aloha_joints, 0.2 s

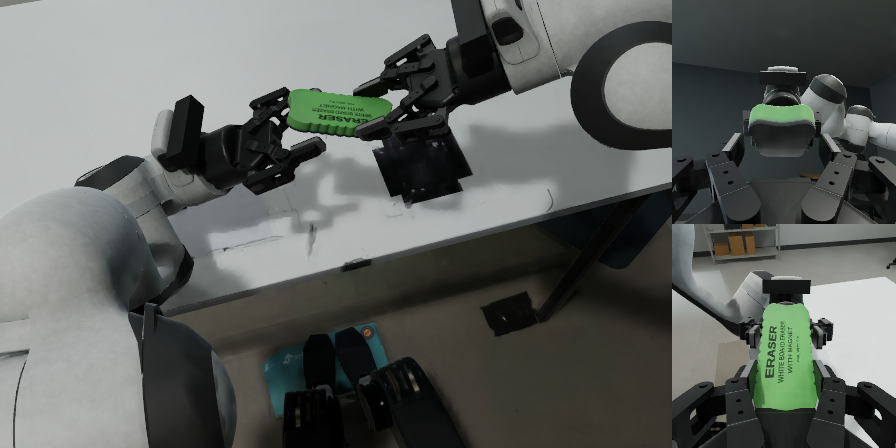R joints -70 73 92 -117 -28 142 -102, 626 -57 289, 18 84 -51, 98 -21 0, 48. L joints -4 55 7 -83 -108 56 83, 641 6 272, -19 -85 50, -98 22 1, 68. Camera 209 86 769, 50 -12 -86, -24 -97 0
[-0.064, 0.957, 0.119, -1.444, -1.881, 0.985, 1.451, 0.79, -1.220, 1.280, 1.599, -2.045, -0.482, 2.478, -1.776, 0.56]

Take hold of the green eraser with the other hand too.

[-0.057, 0.957, 0.113, -1.445, -1.883, 0.984, 1.453, 0.80, -1.220, 1.280, 1.599, -2.045, -0.482, 2.478, -1.776, 0.09]
